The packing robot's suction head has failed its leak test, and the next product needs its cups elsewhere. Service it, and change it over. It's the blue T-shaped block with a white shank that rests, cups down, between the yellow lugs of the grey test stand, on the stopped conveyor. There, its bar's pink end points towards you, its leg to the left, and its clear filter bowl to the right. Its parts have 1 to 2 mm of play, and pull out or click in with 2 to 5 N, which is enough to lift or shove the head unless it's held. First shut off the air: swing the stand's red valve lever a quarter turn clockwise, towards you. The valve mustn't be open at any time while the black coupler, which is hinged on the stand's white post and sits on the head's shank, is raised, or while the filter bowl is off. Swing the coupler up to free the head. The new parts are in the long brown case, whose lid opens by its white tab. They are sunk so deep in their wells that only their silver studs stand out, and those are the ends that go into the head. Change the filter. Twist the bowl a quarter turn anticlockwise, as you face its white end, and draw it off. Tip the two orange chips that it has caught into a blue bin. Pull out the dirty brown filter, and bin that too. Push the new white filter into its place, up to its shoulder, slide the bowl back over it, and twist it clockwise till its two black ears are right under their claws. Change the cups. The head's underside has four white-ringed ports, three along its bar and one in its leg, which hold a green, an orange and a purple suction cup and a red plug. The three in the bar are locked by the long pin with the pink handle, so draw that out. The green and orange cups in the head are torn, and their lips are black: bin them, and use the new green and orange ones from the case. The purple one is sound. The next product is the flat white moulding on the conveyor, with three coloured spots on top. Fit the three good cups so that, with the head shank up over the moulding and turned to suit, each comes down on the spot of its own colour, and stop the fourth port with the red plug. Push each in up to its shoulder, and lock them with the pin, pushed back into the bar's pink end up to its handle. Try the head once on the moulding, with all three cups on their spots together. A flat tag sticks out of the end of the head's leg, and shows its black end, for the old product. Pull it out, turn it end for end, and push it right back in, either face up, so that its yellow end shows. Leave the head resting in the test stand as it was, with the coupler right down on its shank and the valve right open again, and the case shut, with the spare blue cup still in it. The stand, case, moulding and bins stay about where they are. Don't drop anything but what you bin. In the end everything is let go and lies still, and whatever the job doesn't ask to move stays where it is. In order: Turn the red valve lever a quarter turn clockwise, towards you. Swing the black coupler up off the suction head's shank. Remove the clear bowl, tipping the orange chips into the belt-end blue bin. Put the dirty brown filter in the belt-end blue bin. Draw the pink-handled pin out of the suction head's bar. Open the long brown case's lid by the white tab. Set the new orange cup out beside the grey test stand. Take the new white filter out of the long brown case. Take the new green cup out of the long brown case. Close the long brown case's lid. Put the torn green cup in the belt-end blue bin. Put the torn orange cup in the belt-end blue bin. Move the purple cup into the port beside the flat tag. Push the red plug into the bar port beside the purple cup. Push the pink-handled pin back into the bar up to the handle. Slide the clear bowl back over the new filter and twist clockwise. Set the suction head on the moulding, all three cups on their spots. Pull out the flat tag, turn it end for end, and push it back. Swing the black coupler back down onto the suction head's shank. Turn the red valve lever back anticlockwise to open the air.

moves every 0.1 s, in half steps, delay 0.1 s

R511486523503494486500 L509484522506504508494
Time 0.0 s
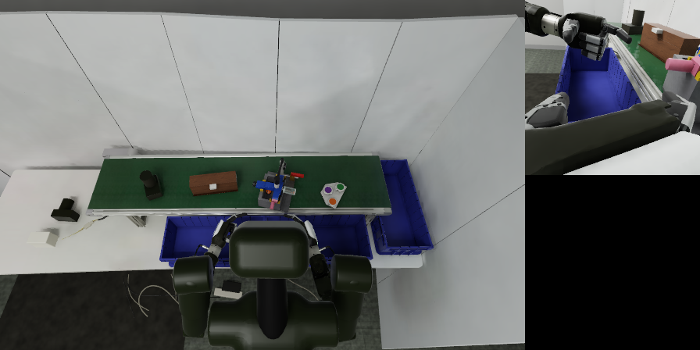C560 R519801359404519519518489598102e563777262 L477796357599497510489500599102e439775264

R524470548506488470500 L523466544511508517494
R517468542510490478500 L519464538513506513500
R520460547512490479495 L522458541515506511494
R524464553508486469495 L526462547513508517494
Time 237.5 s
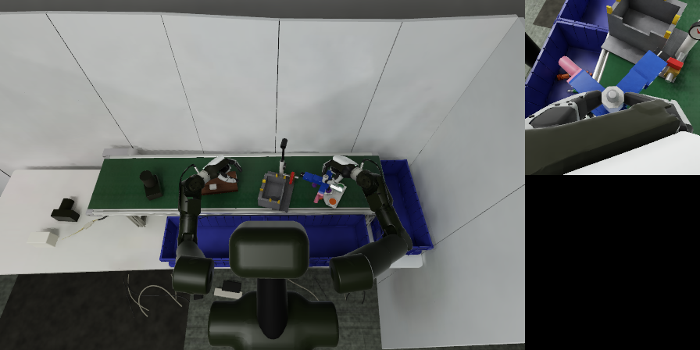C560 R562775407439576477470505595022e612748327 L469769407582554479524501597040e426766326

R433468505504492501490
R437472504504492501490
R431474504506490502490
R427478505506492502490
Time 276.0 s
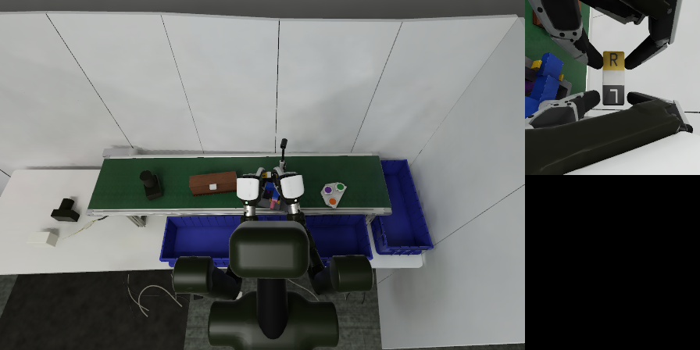C560 R509759402448541575496411546031e551782299 L498760401544543579496414550024e465779294

hold
R513488481
R525478464
R529470478496496494500
R525474502490492486500
R518464534487486481496 L487512508487504502490
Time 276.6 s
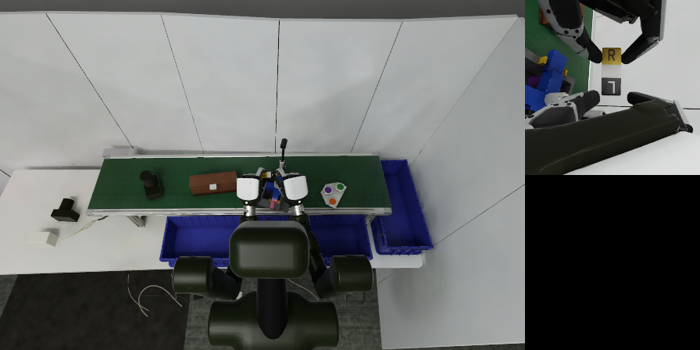C560 R512756399449545573493413549031e554782298 L498760401544543579495414550024e465779294

R515452556486482478500 L474526514472508503490
R512460544495488484500 L475514511482506502490
R512458546496488482495 L473510512484506503490
R509466556486482478500 L470520515473508504490
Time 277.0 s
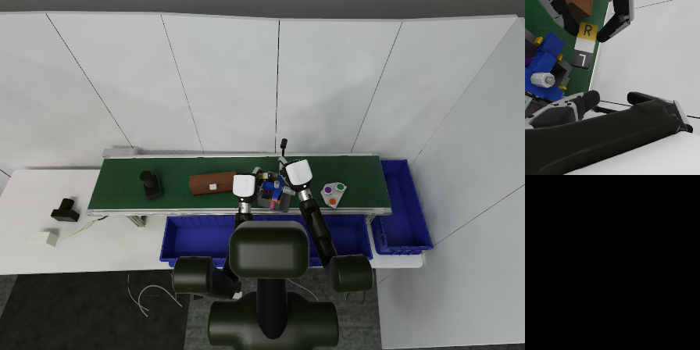C560 R515751407449558563477420555031e564779312 L494765403547555569498422563024e461779295

R506470544493486483500 L475512512482506504490
R514464551496488482500 L472508514484506505490
R510474558484484478500 L471520516473510506490
R515476573482482471492e541424609 L461526521468510506490
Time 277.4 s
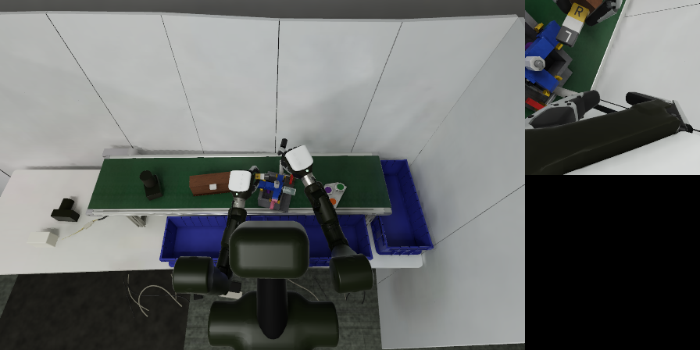C560 R515747416450570551462430560029e571772327 L490770405550567555504435576024e456779299

R518468578486482472492 L456522523468508506490
R518476578484482471493 L458520524468508506490
R518482578482482471500 L460520524468508506490
R518488578482482471500e534378592 L457522526470508507490
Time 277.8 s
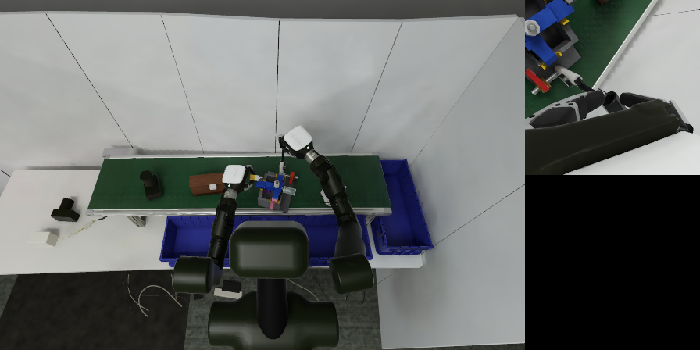C560 R518745430459584535442447561016e578756346 L483776408551580533511456589024e448778308

R516494577482482473500e523368586 L457526528468508506490e471478560
R520496579483482469495 L455526527466508505490e472476562
R518494576484482471495 L459524526468508506490
R510488550491490484500 L471512522482506504490
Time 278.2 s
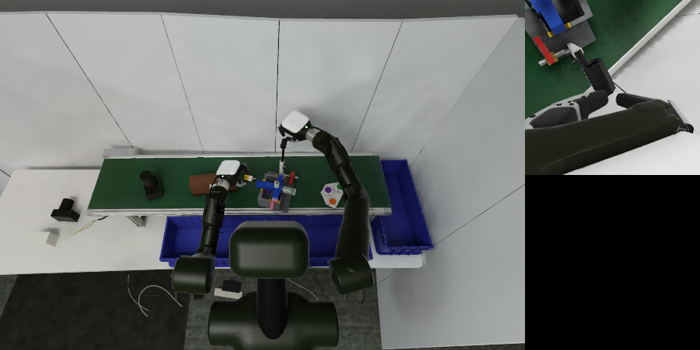C560 R519746443471594517425466557007e581733362 L476783411550586509518479596024e442774318

R526492534499500483505 L475514519482506504490
R529498520503504486500 L476524515477508505490
R508502503 L478518514484504505490
Re506480502 L485516512490502503490
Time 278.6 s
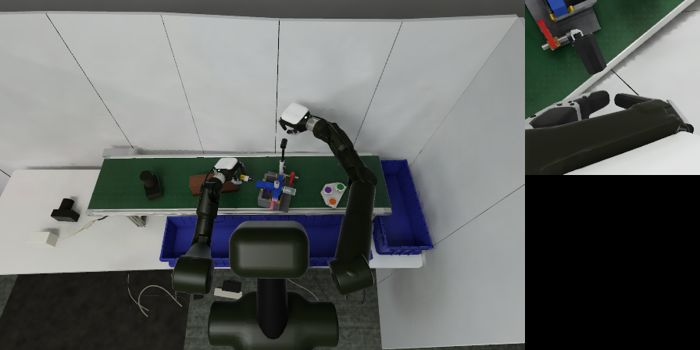C560 R521744449478596516422473556006e581716368 L471787414548588494523494597024e437770326

Re506478502 L496520507491502501490
R501504498 L497524503491502501490
R501496503 L500520500
L503514499
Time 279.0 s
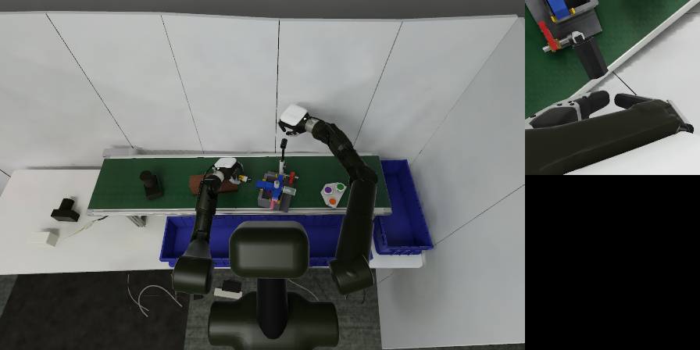C560 R521746448478597514421474556006e582714368 L470791415547587489523500597024e436768329

L504514499
Re504480501 L505516498
Re504478501 L506518496
R506502502 L506516496
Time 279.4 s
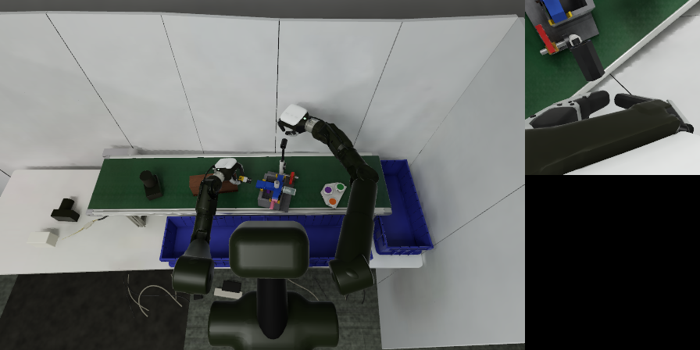C560 R520745448477596514422473556005e582713368 L470793416547587489523500597024e436768329

L505510498
L503504499
hold
hold
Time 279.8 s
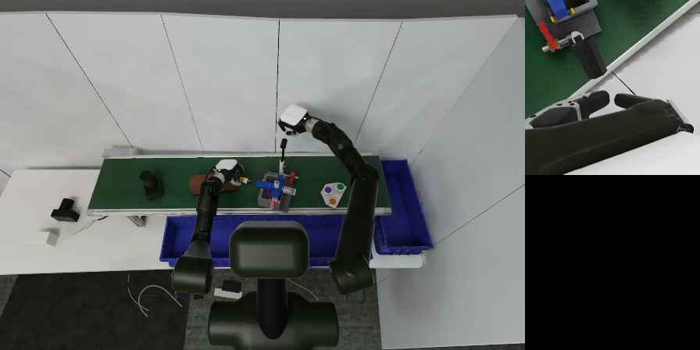C560 R520746448478596515421473555005e582712368 L471794415547587488524500597024e437768328

hold
hold
hold
hold
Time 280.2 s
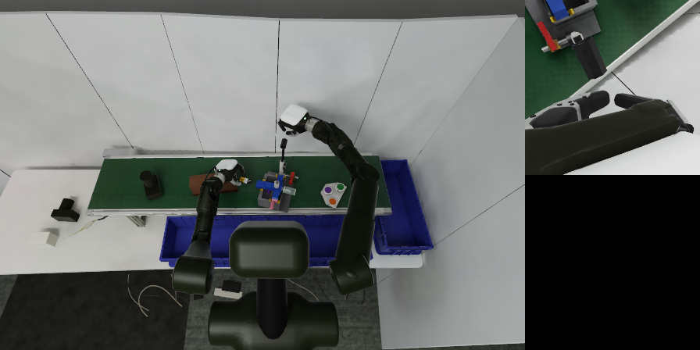C560 R520745448477596515421473556005e582712368 L471794415547588488524500597024e437768328

R499520497
R499540496
R498554493
R503566491
R491536465
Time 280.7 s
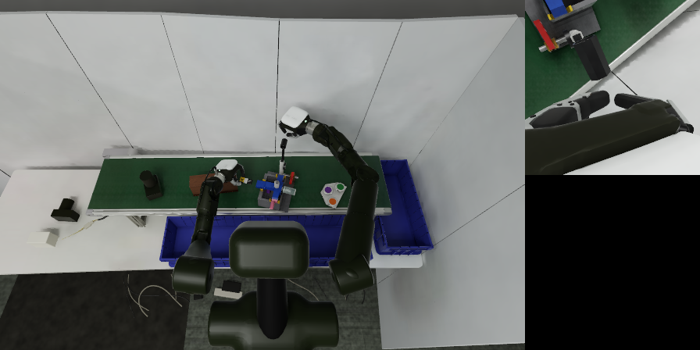C560 R521750448477596516422472556005e583714367 L471794415547588488524500597024e437769328

R484504442
R478490423e556492477
R475488420e552492478
R475500418
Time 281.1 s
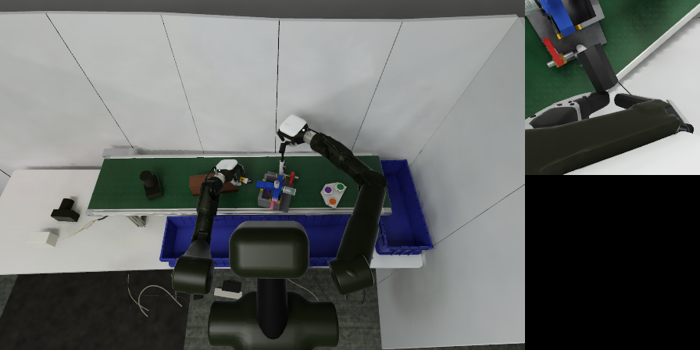C560 R519752439477596516423472557005e590717364 L471794415547588488524500597024e437769328

R475506418
R477520418
R477528418
R480538423
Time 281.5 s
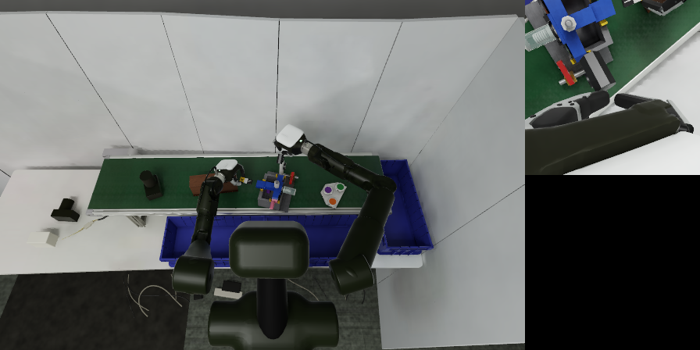C560 R515752425476596516423471557005e597718360 L471794415547588488524500597024e437769328

R481546426
R484550435e506558475
R487550445e503564473
R491540459
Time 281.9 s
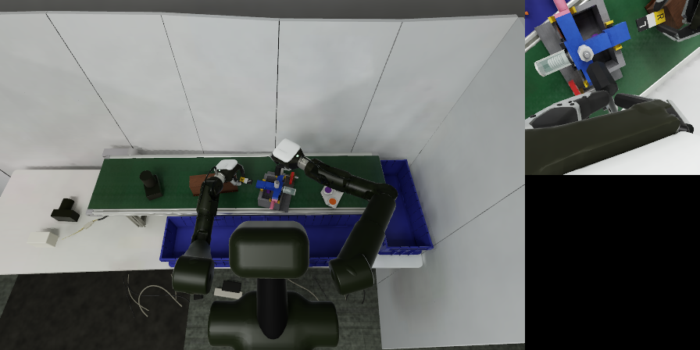C560 R512759413478596517422472556005e599724357 L471794415547588488524500597024e437769328

R491534470
R493528478
R494526481e493548478
R493522483e491552476
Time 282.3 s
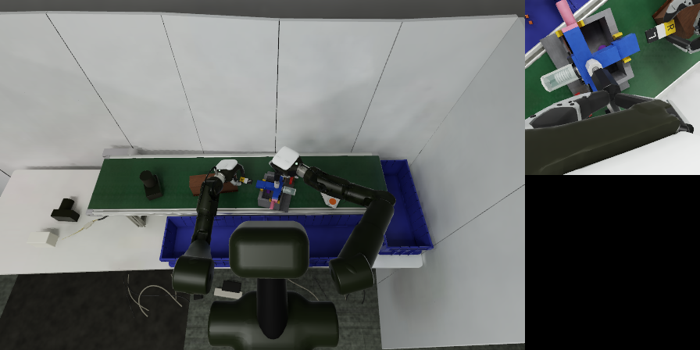C560 R512764409478596516422472556005e599731354 L471794415547588488524500597024e437769328

R493520483
R496516488
R497514490
R496512492e491536482
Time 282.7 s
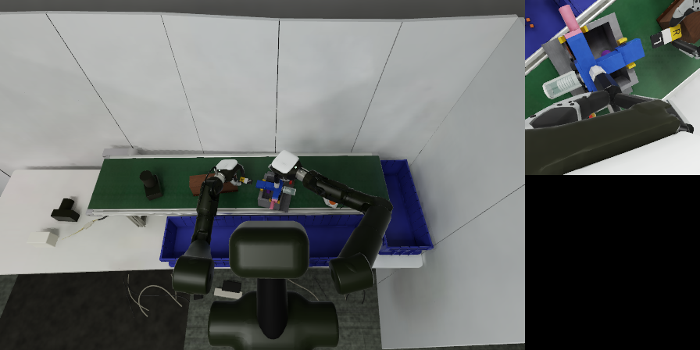C560 R511768407477596515422473557005e598737351 L471794415547588488524500597024e437769328

R496512492e490542480
R497516490
R501514492
R499508496
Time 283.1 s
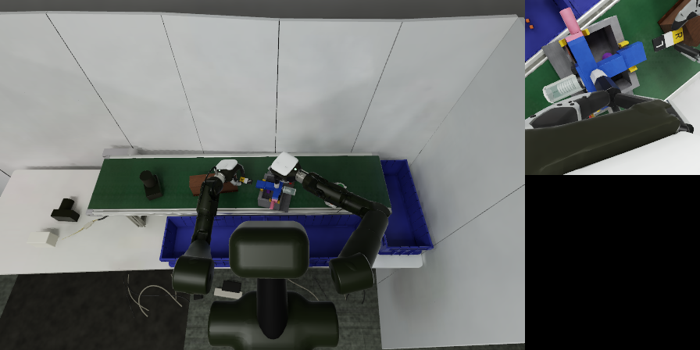C560 R511769406477596515422472556005e597742348 L471794415547588488524500597024e437769328

R499504497e494514494
Re494514494
hold
hold
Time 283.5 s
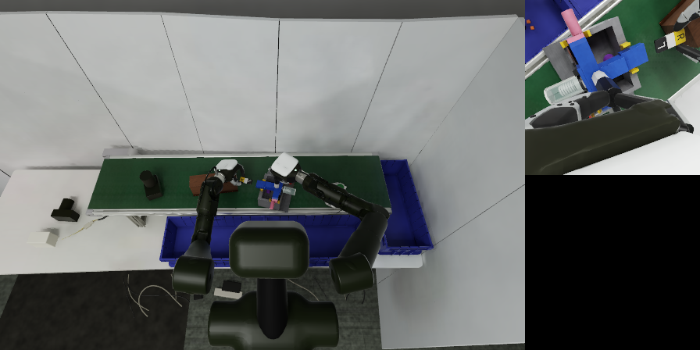C560 R511770405477596515422472556005e597744347 L471794415547588488524500597024e437769328

hold
hold
R501504498
hold
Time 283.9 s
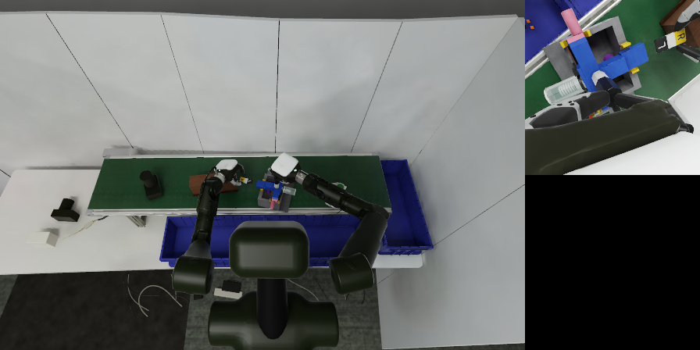C560 R511770405477596515422472556005e597744347 L471794415547588488524500597024e437769328

hold
hold
R501512496
R502514494
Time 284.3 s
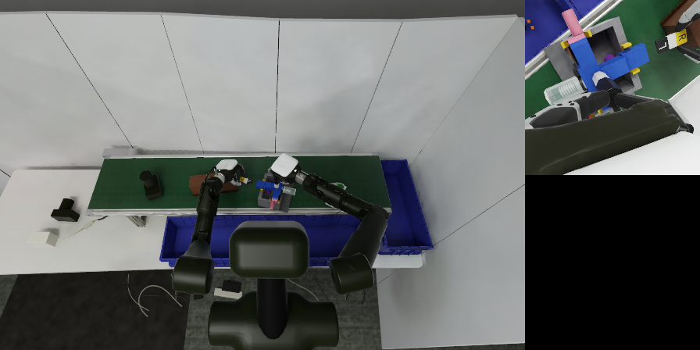C560 R511770405477596515422472556005e597744347 L471794415547588488524500597024e437769328

R504512495
R504512495
R504512495
R502514494
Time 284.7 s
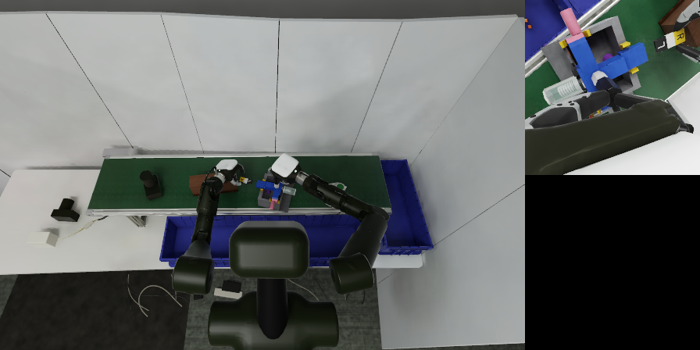C560 R511770405476596517422471556005e597745346 L471794415547588488524500597024e437769328

R504514495
R504514495
R502516494
R504516493
R504518493
R504518493
R504518493
R503518492
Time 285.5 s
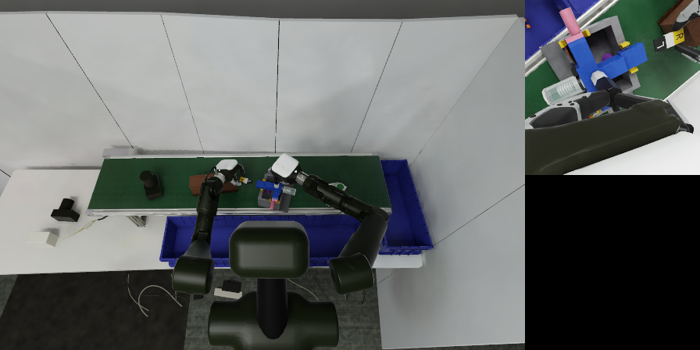C560 R511770405476595517422470555005e597745346 L471794415547588488524500597024e437769328

R504518493
R504520493
R504520493 L505502498
R505520491 L510502495
R504520493 L513502494500502500490
R503522491494500498500 L515500494
R503522491494500498500 L514498496
R505522491495500496500 L515498494
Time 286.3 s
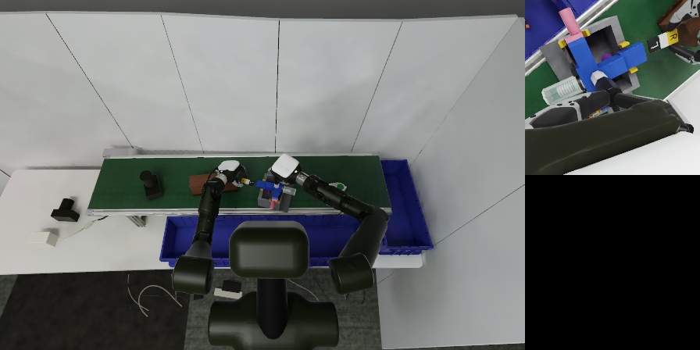C560 R511770405475595518422470555005e597746346 L473795414546588488525500597024e438769327

R505522491495500496500 L514500496
R505522491495500496500 L514498496
R505524491495500496500 L514498496
R505524491495500496500 L514498496
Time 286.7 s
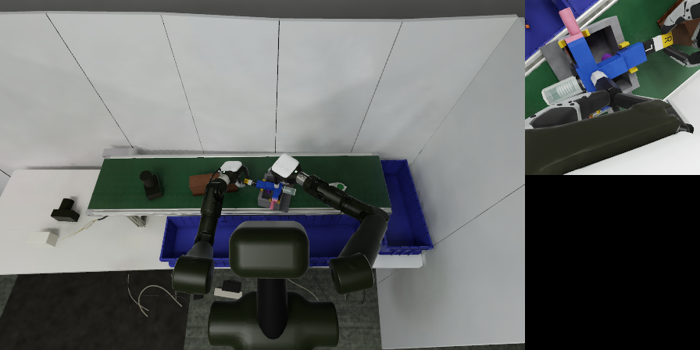C560 R511770405475595518423470555005e597746346 L476795413546588488525500597024e440770327

R505524491495500496500 L514500496
R505524491495500496500 L514500496
R505524491495500496500 L515498494
R505524491495500496500 L514498496
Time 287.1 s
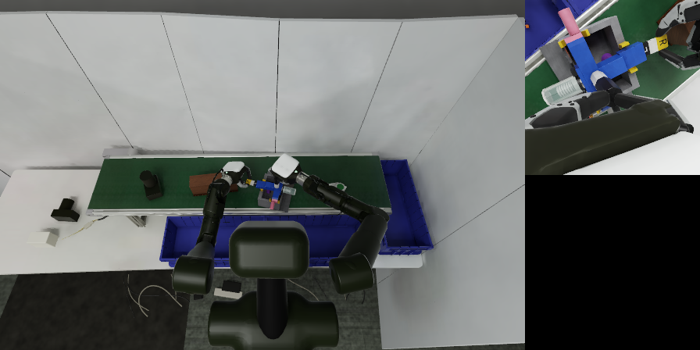C560 R511770405475595518423469555005e597746345 L479795413546588488525500597024e442770326

R505524491495500496500 L514498496
R506526489495500496500 L514498496
R506526489495500496500 L514498496
R505526491494500498500 L514498496
